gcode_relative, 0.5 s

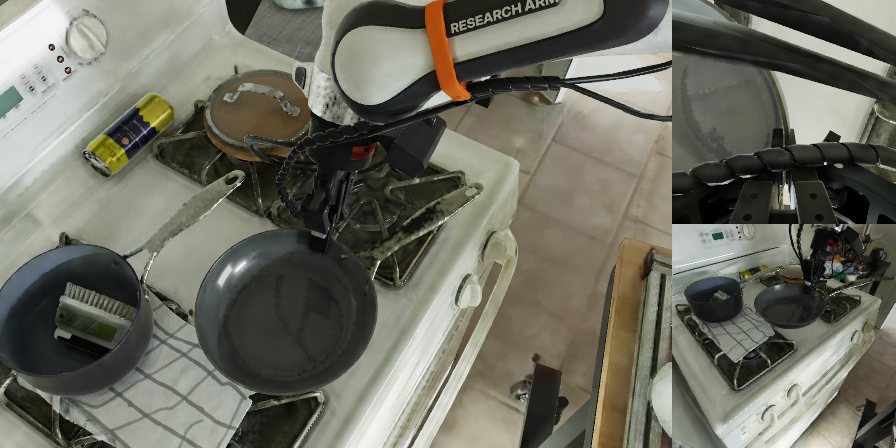R 547 74 120, 3 45 -89, -1 -89 -45, 5. Camera 380 452 785, 20 -51 -84, -93 -36 0

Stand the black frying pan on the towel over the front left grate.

G91 G1 X25.5 Y54.9 Z-2.1 A0.1 B-0.1 C8.4 S0.3
